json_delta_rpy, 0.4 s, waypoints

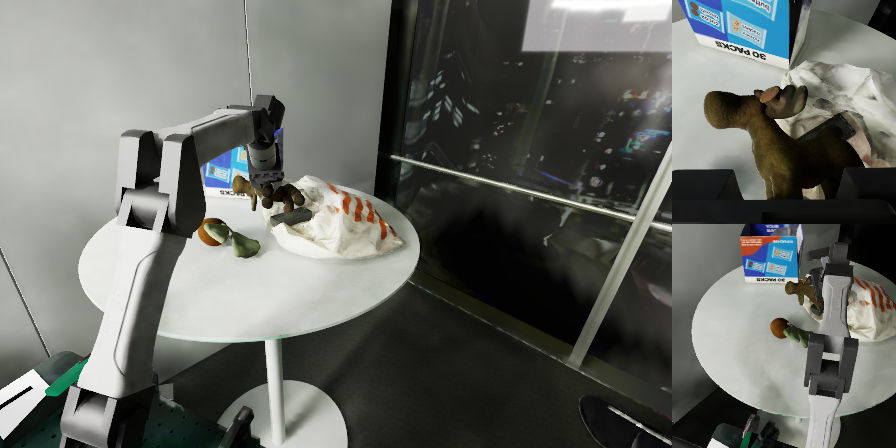R 547 127 147, 64 41 -64, 58 -81 6, 21. Camera -115 -342 443, 83 35 -43, 40 -91 4

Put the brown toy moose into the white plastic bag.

{"arm": {"position": {"x": 21.9, "y": -4.6, "z": -24.9}, "rotation": {"roll": -0.6, "pitch": 0.7, "yaw": 1.5}, "grip": 0.00}}
